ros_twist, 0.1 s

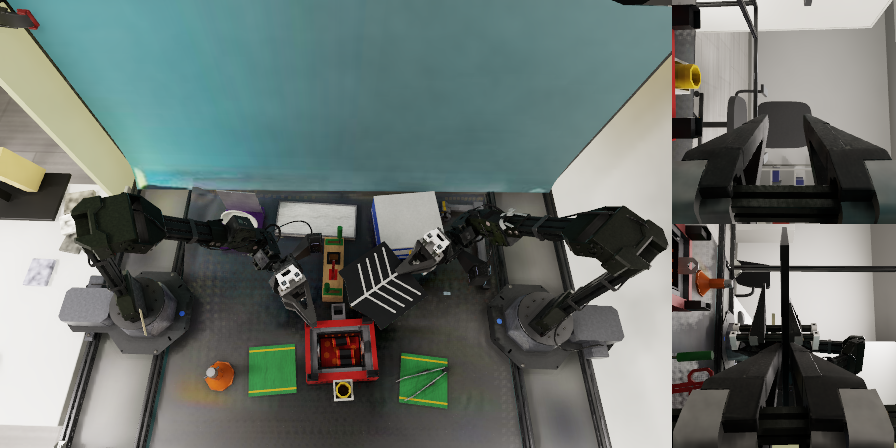R 62 -127 219, -61 80 0, -2 -1 100, 4. L -39 58 205, -79 -62 0, 0 0 100, 26. Camera -232 8 1034, 44 1 -90, 4 -100 1

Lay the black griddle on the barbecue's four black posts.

right_twist: {linear: {x: -0.158, y: 0.109, z: -0.008}, angular: {x: 0.00, y: 0.01, z: 0.98}}
right_gripper: {position: 0.000}
left_twist: {linear: {x: 0.000, y: 0.000, z: 0.000}, angular: {x: 0.00, y: 0.00, z: 0.00}}
left_gripper: {position: 0.026}
